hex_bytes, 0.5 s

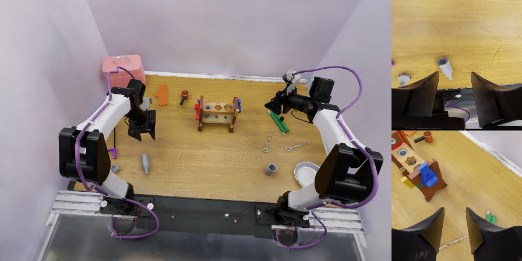R 322 641 560, -62 38 68, 73 -2 68, 39. L -193 732 441, 14 98 14, 99 -15 2, 56. Camera 843, 1 84 54, 100 -2 0

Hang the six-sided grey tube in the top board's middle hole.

7FB8078018098108118A27317528E28C86976BC5CC
